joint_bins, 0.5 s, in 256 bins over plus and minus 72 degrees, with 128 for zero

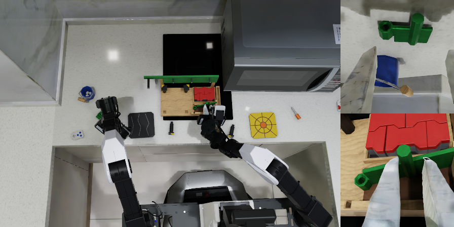R joints 49 149 -87 -30 -40 36, 463 46 51, 92 7 -39, -2 -97 -23, 22. L joints 14 131 -78 12 12 146, 428 490 46, 36 35 -86, -76 65 -5, 55. Camera 59 219 1336, 28 -1 -96, -3 -100 0

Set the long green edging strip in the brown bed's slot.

127 128 129 129 128 128 56 128 128 128 128 128 128 140
